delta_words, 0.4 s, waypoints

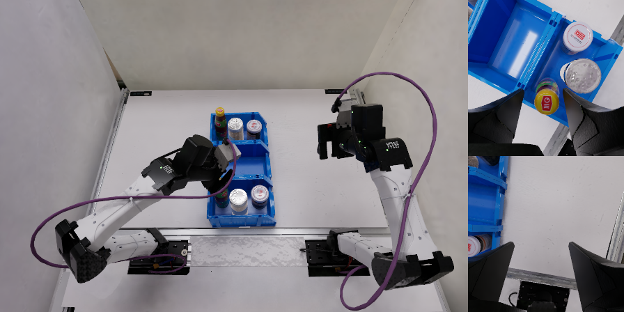R 286 679 431, -12 72 69, 99 0 17, 80. L -56 749 363, 62 69 36, 50 0 -87, 59. Camera 950, -2 86 51, 100 3 0

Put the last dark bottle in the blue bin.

R down 4 near 1 tipnear 1 close 1 L left 50 up 35 near 43 tipnear 3 tipleft 4 open 1
